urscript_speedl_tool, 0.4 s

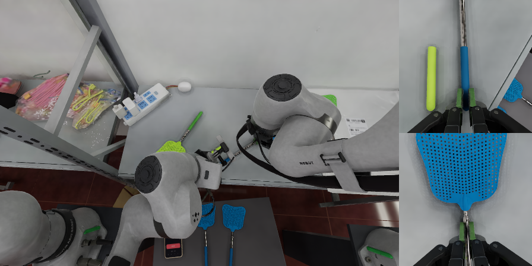R 197 635 261, 12 99 8, 53 0 -85, 8. L 38 639 163, 43 86 26, 53 0 -85, 12. Camera 654, -3 91 42, 100 3 0

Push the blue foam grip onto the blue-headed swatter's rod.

speedl(in_tool([-0.075, 0.000, -0.041, 0.00, -0.10, -0.01]), a=5) # right
rq_move(254) # right
speedl(in_tool([0.023, 0.001, -0.036, 0.00, 0.00, 0.00]), a=5) # left
rq_move(254) # left
